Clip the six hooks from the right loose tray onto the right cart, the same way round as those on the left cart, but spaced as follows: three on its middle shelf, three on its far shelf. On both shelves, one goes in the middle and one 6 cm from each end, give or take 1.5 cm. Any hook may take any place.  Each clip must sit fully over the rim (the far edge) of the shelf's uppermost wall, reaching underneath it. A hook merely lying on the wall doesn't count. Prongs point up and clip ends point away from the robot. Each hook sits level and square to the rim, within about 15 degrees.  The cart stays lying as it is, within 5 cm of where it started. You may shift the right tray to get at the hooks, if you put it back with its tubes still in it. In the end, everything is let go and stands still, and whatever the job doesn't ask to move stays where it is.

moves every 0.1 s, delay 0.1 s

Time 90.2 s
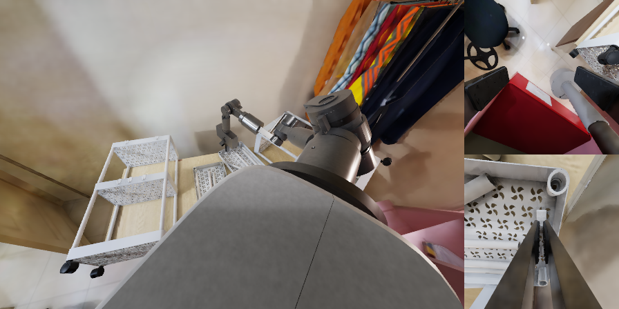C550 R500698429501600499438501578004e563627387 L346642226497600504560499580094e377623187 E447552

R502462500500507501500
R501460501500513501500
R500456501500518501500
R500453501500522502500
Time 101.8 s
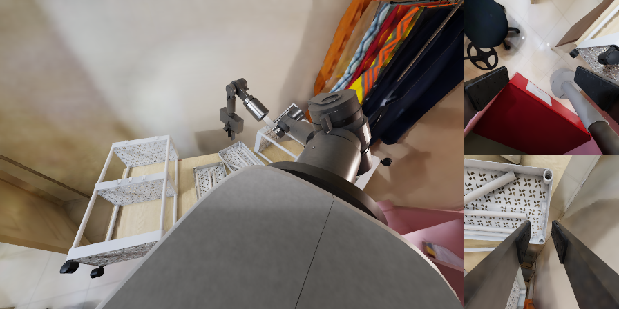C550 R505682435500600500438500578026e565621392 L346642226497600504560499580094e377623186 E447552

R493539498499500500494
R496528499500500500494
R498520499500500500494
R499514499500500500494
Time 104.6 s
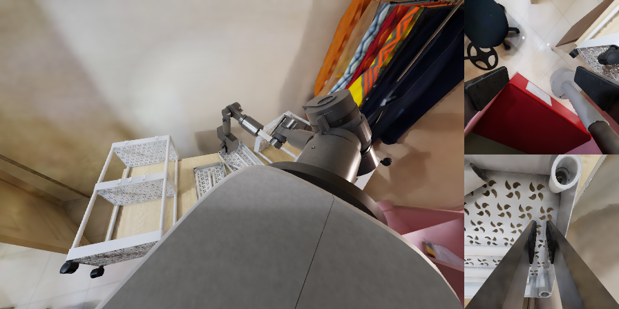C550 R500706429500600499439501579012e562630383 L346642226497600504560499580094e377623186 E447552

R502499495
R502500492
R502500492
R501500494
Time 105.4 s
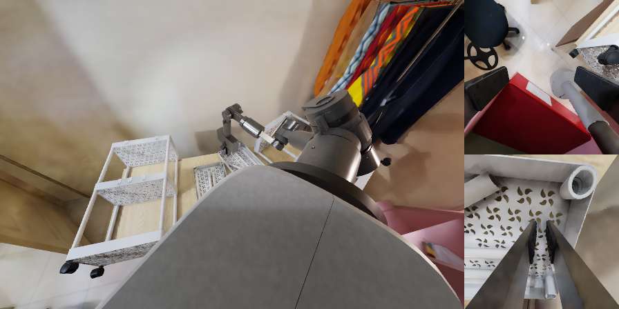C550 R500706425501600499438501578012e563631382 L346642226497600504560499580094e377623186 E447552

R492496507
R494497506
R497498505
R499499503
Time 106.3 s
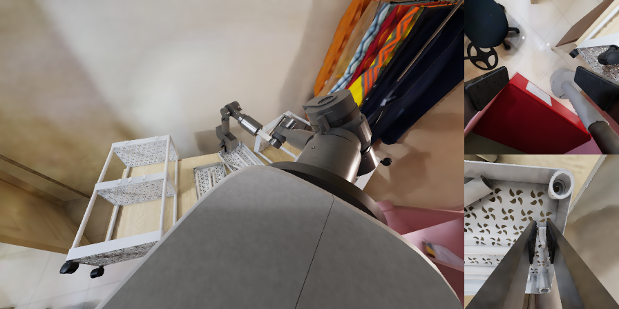C550 R498704428501600499439501579012e561629384 L346642226497600504560499580094e377623186 E447552

R509500509
R510500508
R507500506
R504500504
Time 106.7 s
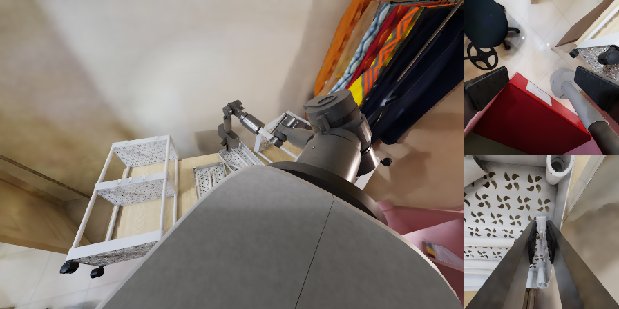C550 R502704432501600499439501579012e563629385 L346642226497600504560499580094e377623186 E447552

R503500502
R502500501
hold
hold
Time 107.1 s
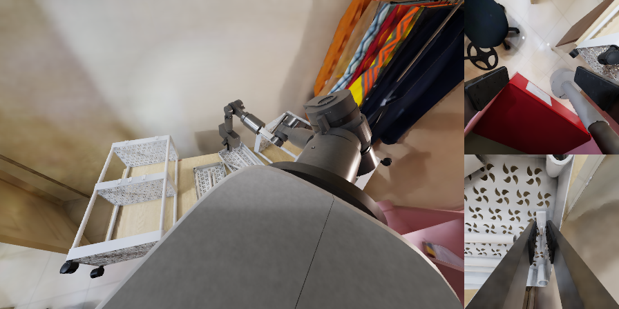C550 R503704432501600499439501579012e563628385 L346642226497600504560499580094e377623186 E447552

R500500500500500500495
R500500500500500500495
R501500500500500500495
hold
hold
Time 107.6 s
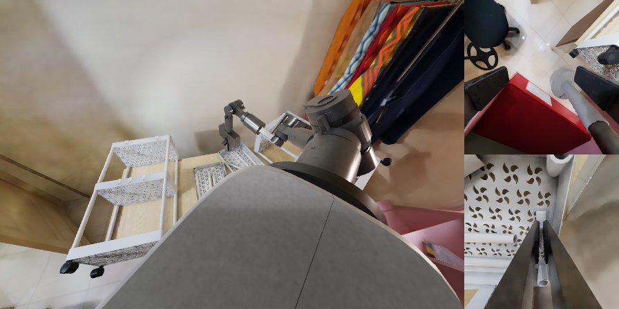C550 R503704432501600499439501579004e564628385 L346642226497600504560499580094e377623186 E447552

hold
hold
R500500500500500500507
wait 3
R500493500
R501487499
R503476499
R503466499
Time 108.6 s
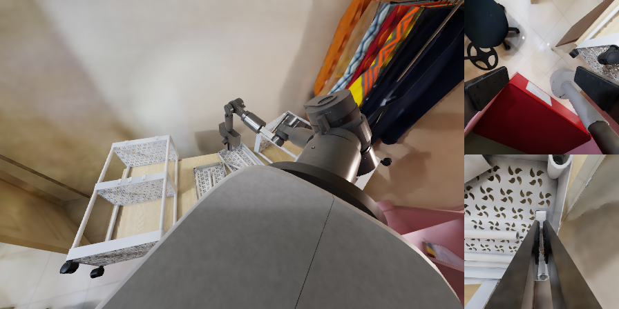C550 R504698432501600499438501578004e564627387 L346642226497600504560499580094e377623186 E447552

R502455500500505501500
R500448500500509501500
R500440501500513501500
R501436501500517501500
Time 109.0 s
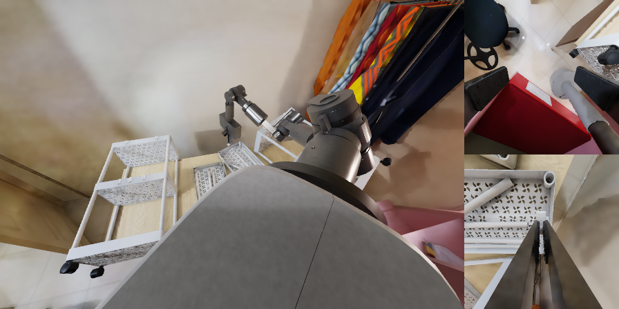C550 R504677432500600499448501585004e565622391 L346642226497600504560499580094e377623186 E447552

R508436501500518502500
R515438501500518502500
R530444502501518501500
R541451502501517501500
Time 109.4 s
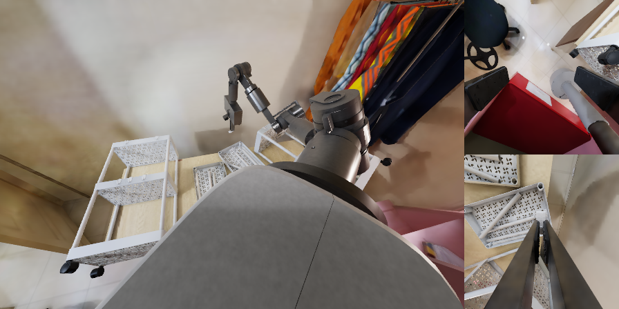C550 R511650432497600500473499596004e566615396 L346642226497600504560499580094e377623186 E447552

R553467501500518501500
R560480501500518502500
R565491501500518501500e562493494
R567497502500518501500e569490490
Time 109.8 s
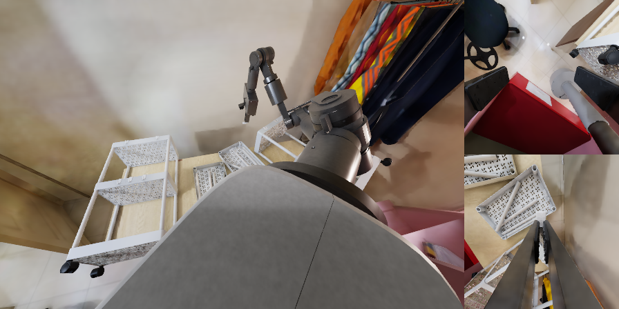C550 R535639432495600501500499600004e584611396 L346642226497600504560499580094e377623187 E447552

R569500501500518501500
R570502500500518500500
R566501500500518501500
R568503499499518500500
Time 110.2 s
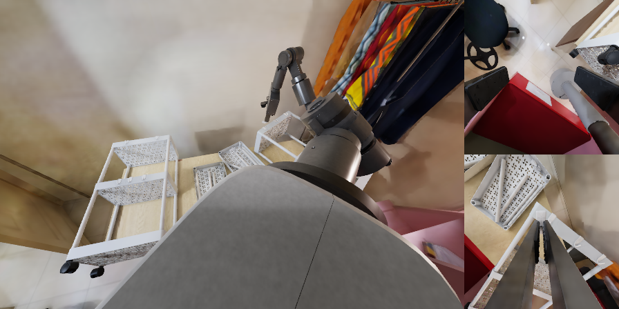C550 R564639433493600503527499596004e611607387 L346642226497600504560499580094e377623187 E447552

R568501500500518500500e553485468
R567501499500518501500e540493468
R569502498499518501500
R568502498499518501500
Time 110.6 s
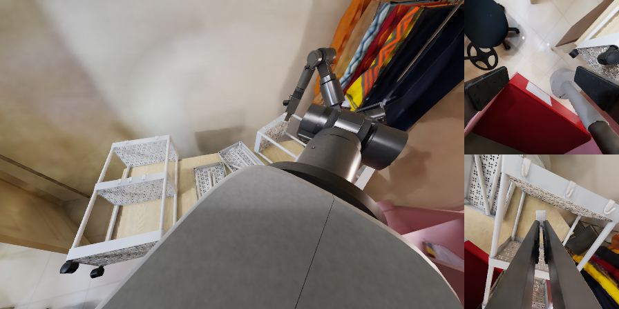C550 R593639433493600506552499585004e629603375 L346642226497600504560499580094e377623187 E447552

R566502499500518501500
R567502499500518501500
R567505498499513500500
R565507498499507500500
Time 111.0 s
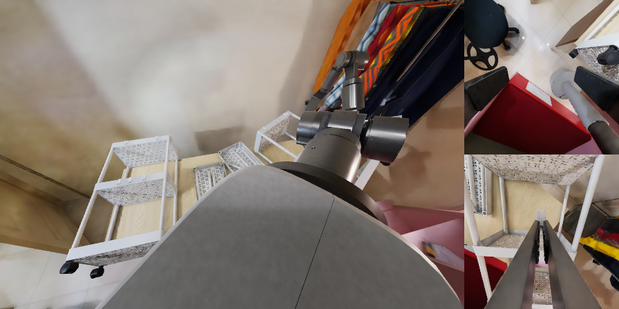C550 R621640432493600507571500571004e637604365 L346642226497600504560499580094e377623187 E447552

R551517496
R537525495
R522526494
R512524494
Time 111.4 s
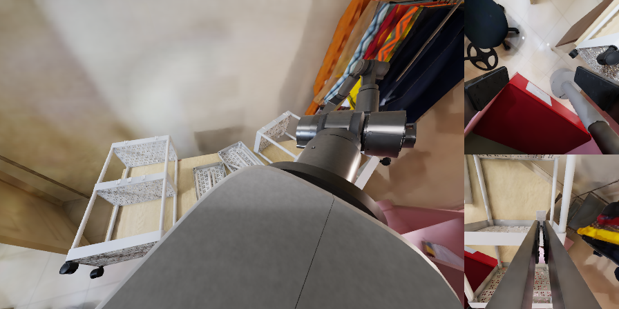C550 R639648431493600507573500569004e641605358 L346642226497600504560499580094e377623187 E447552

R506517496
R502511498
R501506499
hold
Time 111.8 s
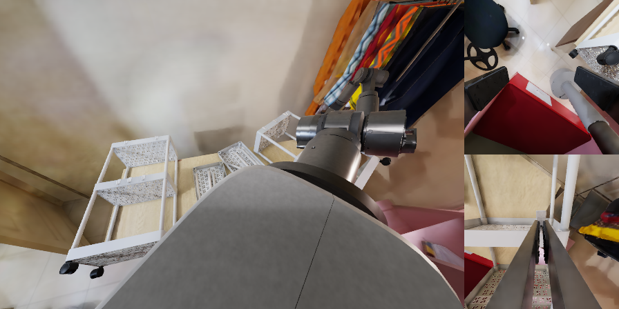C550 R640654429493600507573501568004e641607355 L346642226497600504560499580094e377623187 E447552

hold
hold
R502504499
R504508498
R504507497
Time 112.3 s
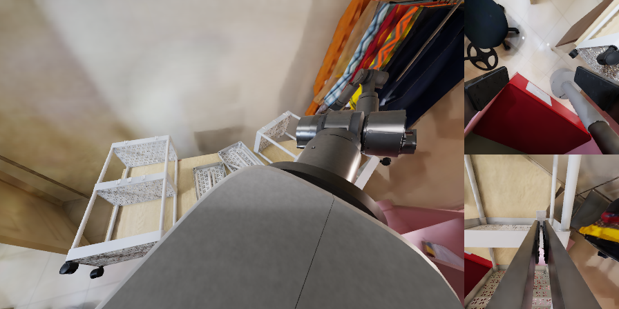C550 R641655429493600507573501569004e641608354 L346642226497600504560499580094e377623187 E447552

R504503497
R503502497
R503501497
R501501498
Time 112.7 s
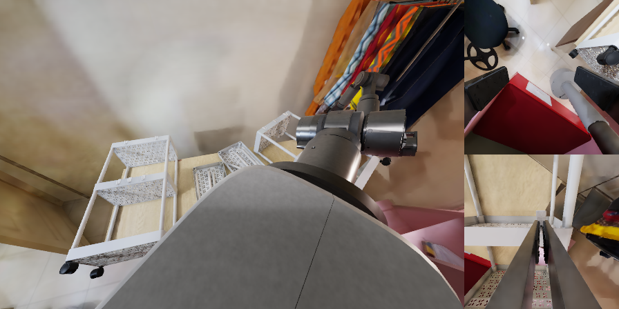C550 R642657428493600506573501568004e641609353 L346642226497600504560499580094e377623187 E447552

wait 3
R501500499
R502501498
R502500498
R501500497
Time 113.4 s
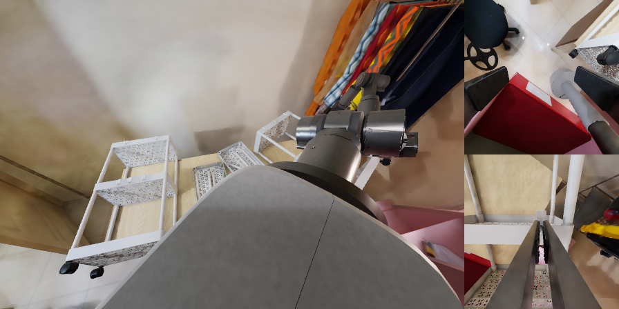C550 R643657427493600507573501568004e641609352 L346642226497600504560499580094e377623187 E447552

R502500496
R503501496
R504501496
R504500496
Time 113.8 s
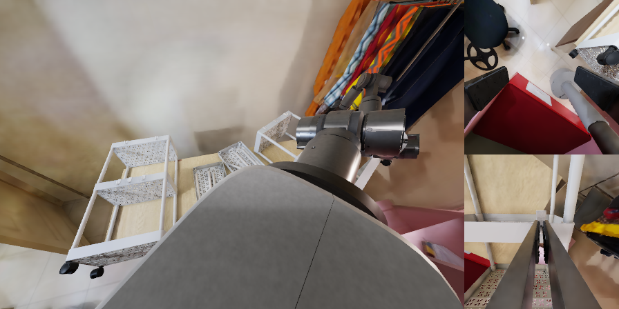C550 R644657425493600507573500568004e642609350 L346642226497600504560499580094e377623187 E447552

R502500498
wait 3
R499499501
R498499503
R499499501
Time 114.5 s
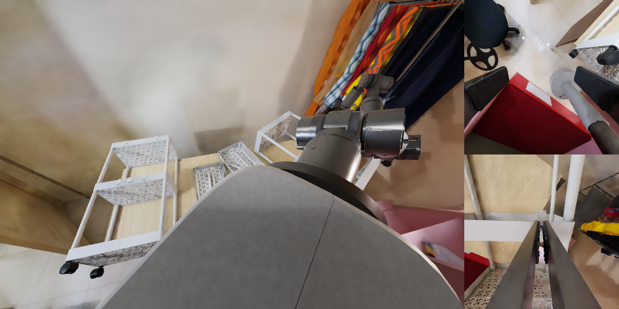C550 R645657425493600507573501568004e642609350 L346642226497600504560499580094e377623187 E447552

R501500499
R502501497
R502500497
R503500498
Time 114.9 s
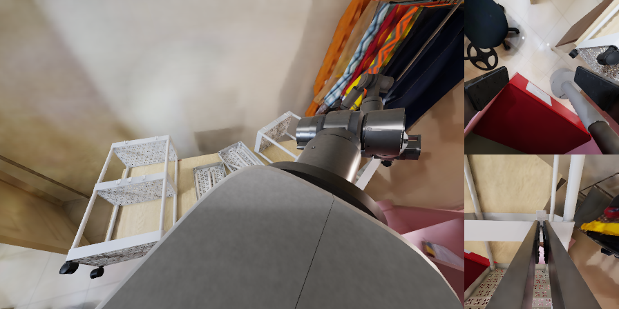C550 R645657424493600507573501568004e642609350 L346642226497600504560499580094e377623187 E447552

R503500497
R501500498
hold
hold
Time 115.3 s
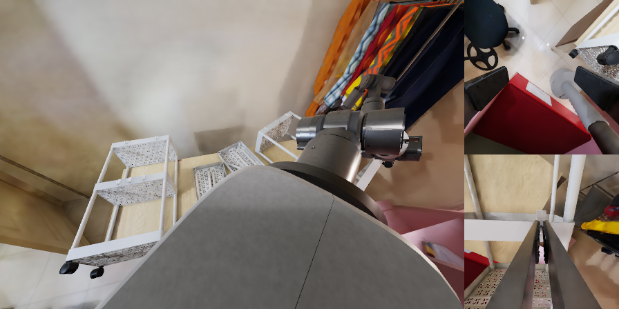C550 R646657424493600507573501568004e642609349 L346642226497600504560499580094e377623187 E447552

hold
R499500502
R498500504
R497500505
R497499505
R497499504
R497499503
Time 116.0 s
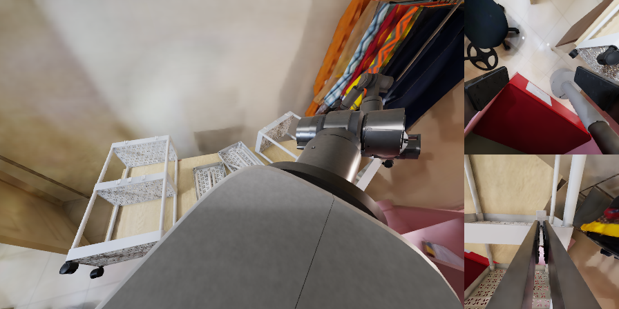C550 R644657426493600506572501569004e642609350 L346642226497600504560499580094e377623187 E447552

R500500499
R502501496
R502501497
hold
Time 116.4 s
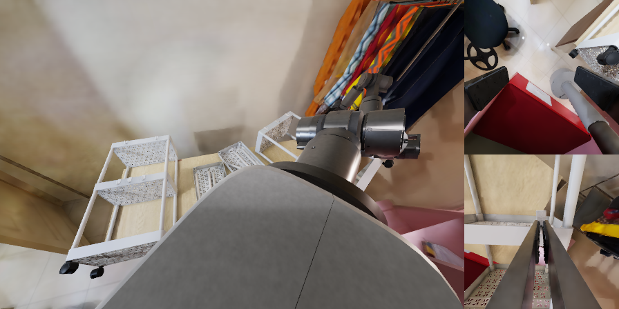C550 R644657425493600507572501569004e642609350 L346642226497600504560499580094e377623187 E447552

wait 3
R501501500
R502501498
R502500497
R502500496
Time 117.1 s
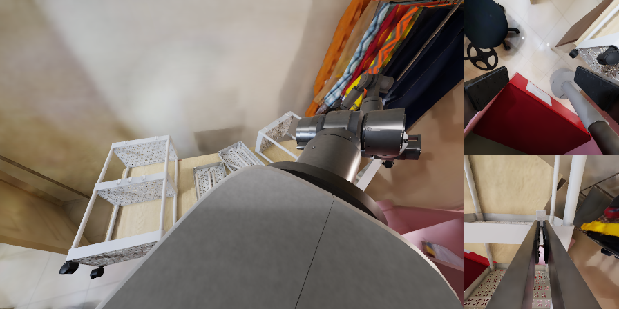C550 R645657424493600507573501568004e642609349 L346642226497600504560499580094e377623187 E447552

R503501496
R504501496
R504501496
R502500498
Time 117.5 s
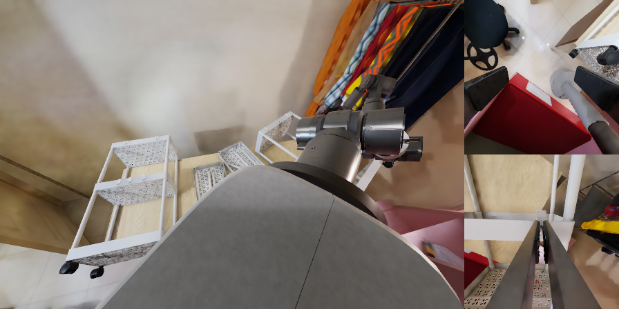C550 R647657423493600507573500568004e643609348 L346642226497600504560499580094e377623187 E447552

hold
hold
hold
R500500500500499500514
R500501500500500500511
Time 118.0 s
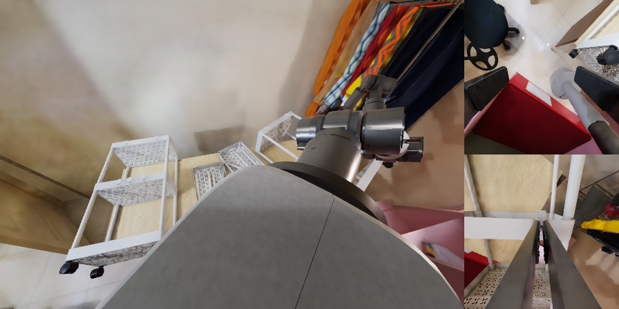C550 R647657423493600507573500569012e643609348 L346642226497600504560499580094e377623187 E447552

hold
hold
hold
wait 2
R500500500500482499540
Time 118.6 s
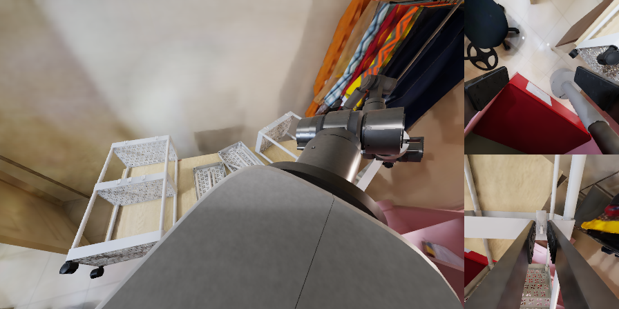C550 R647657423493600507573500569015e644608348 L346642226497600504560499580094e377623187 E447552

R500501499500464497540
R500501500500455496527
R500501500500448495506
R501501499500448495500
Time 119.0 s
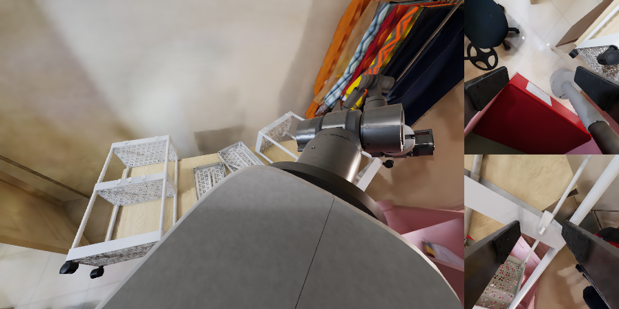C550 R647658422495600503514498599060e647602347 L346642226497600504560499580094e377623187 E447552

R501501499500448495500
R501501500500448496500
R501501500500449496500
R501507500500472497500
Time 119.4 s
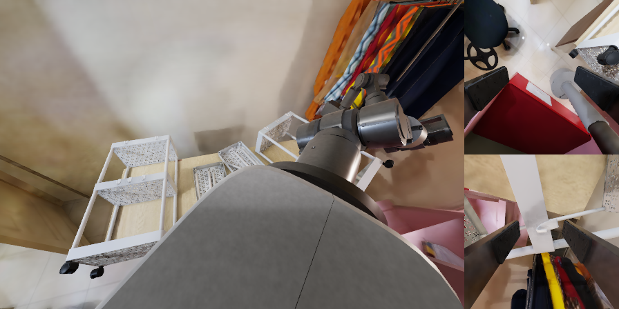C550 R647658422500600500437499578060e651596346 L346642226497600504560499580094e377623187 E447552

R500513500500496499500
R499508500500500500495
R500503499500500500495
R500501500500500500494
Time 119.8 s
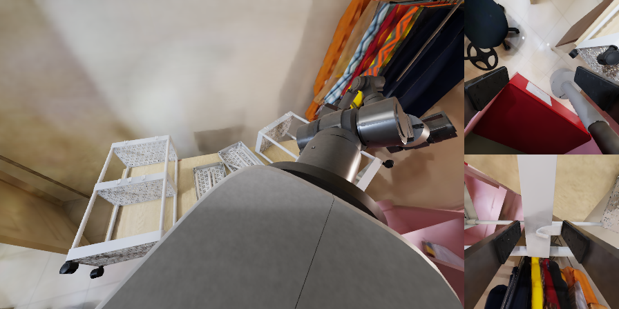C550 R647661422501600500433500575056e652595346 L346642226497600504560499580094e377623187 E447552

R500501501500500500494
R500500501500500500494
R500500500500500500494
R500500500500500500494
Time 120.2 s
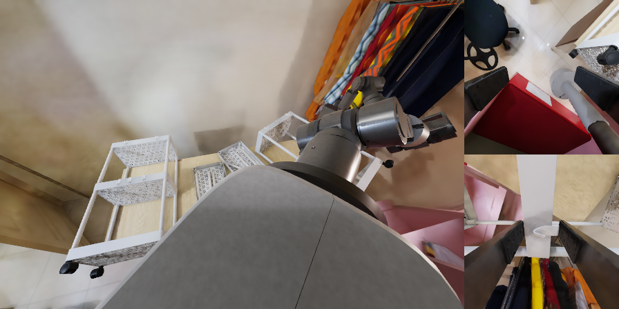C550 R647662422501600500434500575045e652595346 L346642226497600504560499580094e377623187 E447552

R500500500500500500494
R500500500500500500494
R500500500500500500494
R500500500500500500494
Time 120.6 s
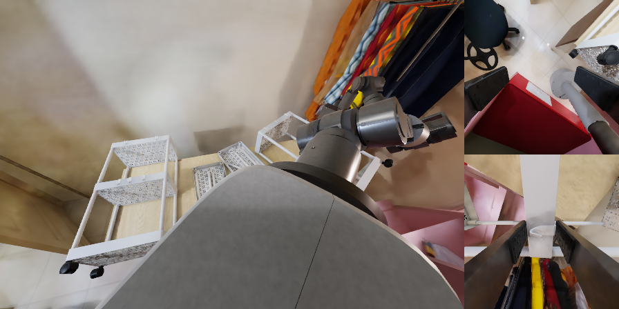C550 R647662422501600500434500575037e652595346 L346642226497600504560499580094e377623187 E447552

R500500500500500500494
R500500500500500500495
R500500500500500500514
R499500500500500500514
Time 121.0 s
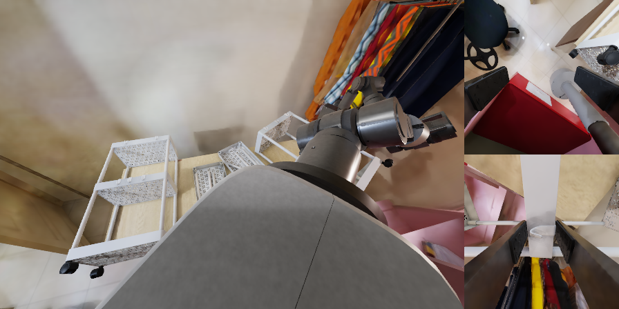C550 R647662422501600500434500575045e652595346 L346642226497600504560499580094e377623187 E447552

R500500500500500500505
hold
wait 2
R500494500
R500488500
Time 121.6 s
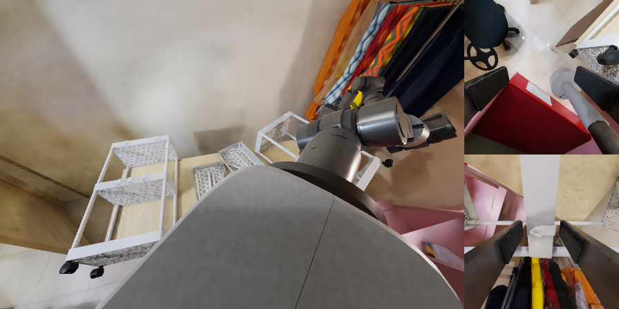C550 R647661422501600500434500575051e652594346 L346642226497600504560499580094e377623187 E447552

R496478497
R492470494
R492472495
R492479497
